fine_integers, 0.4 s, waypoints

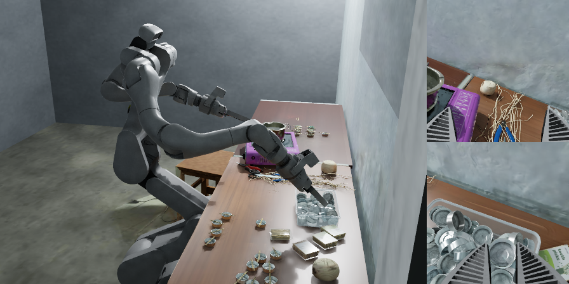R 559 -201 94, 61 29 -74, 43 -90 0, 35. L 220 258 245, 94 0 -34, 12 -94 32, 119. Base. Camera 455 -1729 866, -19 92 -34, 98 20 0
55896,-20052,9399,-27262,-6152,-10476,3470,22030,25751,24493,23856,4265,16676,11859,0,0,0

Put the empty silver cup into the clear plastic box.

55969,-17157,9241,-27071,-6513,-10393,2941,22038,25746,24494,23856,4263,16675,11855,-1,1,4
